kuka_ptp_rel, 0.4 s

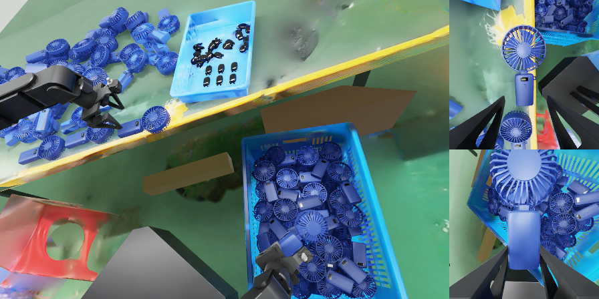R joints -11 36 12 -89 -62 -26 57, 453 -353 -191, 51 21 -83, -28 -88 -39, 47. L joints 93 -45 -90 90 92 -1 -80, 504 203 90, 14 -16 -98, -72 -69 1, 71. Camera 454 -407 561, 21 46 -86, 56 -78 -28

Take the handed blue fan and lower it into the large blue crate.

R: PTP_REL {A1 -7.39, A2 -2.70, A3 12.02, A4 14.44, A5 12.88, A6 -9.07, A7 0.47}
R: GRIP(2.0)
L: PTP_REL {A1 3.53, A2 0.18, A3 -5.55, A4 -0.07, A5 2.54, A6 -0.21, A7 3.13}
L: GRIP(72.4)
